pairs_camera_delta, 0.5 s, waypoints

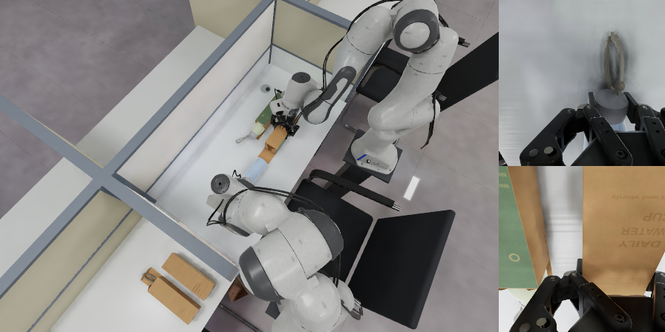R 157 -160 1266, -13 53 84, 82 53 -21, 67. L -54 127 1175, 12 20 97, -82 -53 21, 40. Camera 1166, 0 -36 -93

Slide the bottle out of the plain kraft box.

R: position x=-2 y=+3 z=+4 rotation rx=-0.2 ry=-0.3 rz=+0.0 grip=-1 | L: position x=+1 y=+2 z=-3 rotation rx=+0.3 ry=-0.2 rz=+0.0 grip=-40
